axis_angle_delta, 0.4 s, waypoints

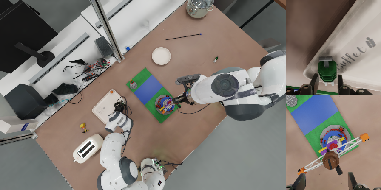R 305 -1 508, 0 5 -100, -50 -86 -5, 67. L 617 294 24, 39 -58 -71, 83 56 0, 30. Camera 409 205 1181, 10 -9 -99, -68 -74 0

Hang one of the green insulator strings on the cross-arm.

right position: 0.0 0.0 0.0; rotation: 0.36 0.63 0.69 0.2
left position: 0.0 0.0 0.0; rotation: -0.41 0.48 0.78 0.4; gripper: 0.0
